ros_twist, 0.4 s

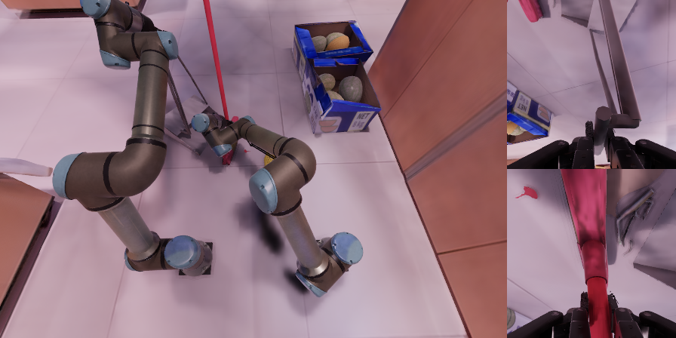R 665 166 171, 64 -26 -72, 35 94 -2, 21. L 765 375 562, 66 -26 -70, 37 93 0, 13. Camera -123 37 1065, 48 0 -87, -2 -100 -1

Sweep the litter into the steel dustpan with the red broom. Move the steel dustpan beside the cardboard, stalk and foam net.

right_twist: {linear: {x: 0.013, y: 0.061, z: 0.001}, angular: {x: 0.00, y: 0.00, z: 0.00}}
right_gripper: {position: 0.000}
left_twist: {linear: {x: 0.000, y: 0.001, z: 0.000}, angular: {x: 0.00, y: 0.00, z: 0.00}}
left_gripper: {position: 0.000}
